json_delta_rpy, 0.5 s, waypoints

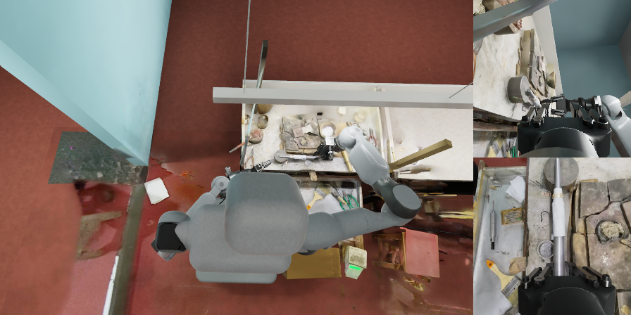R 423 -410 23, -1 24 -97, 100 2 0, 23. L 362 -160 130, 50 -86 -5, -4 -9 100, 39. Camera -19 17 1312, 32 0 -95, 2 -100 1

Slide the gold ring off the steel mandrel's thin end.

{"right": {"position": {"x": -1.9, "y": 2.0, "z": 22.6}, "rotation": {"roll": 0.0, "pitch": 0.1, "yaw": 0.1}, "grip": 0.00}, "left": {"position": {"x": 3.1, "y": -4.2, "z": -0.9}, "rotation": {"roll": 0.0, "pitch": 0.1, "yaw": 0.1}, "grip": 0.43}}
